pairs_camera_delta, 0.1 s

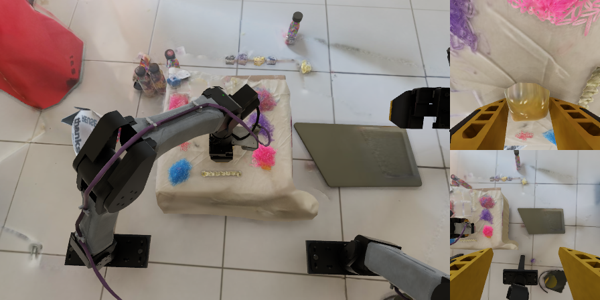R 360 -71 466, -2 -15 99, 100 1 2, 93. L -7 -11 761, 1 32 95, 0 95 -32, 53. Camera 962, 0 -31 -95

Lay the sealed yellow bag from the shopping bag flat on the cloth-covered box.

R: position x=+0 y=+0 z=+0 | L: rotation rx=+0.0 ry=+0.0 rz=+0.1 grip=+20
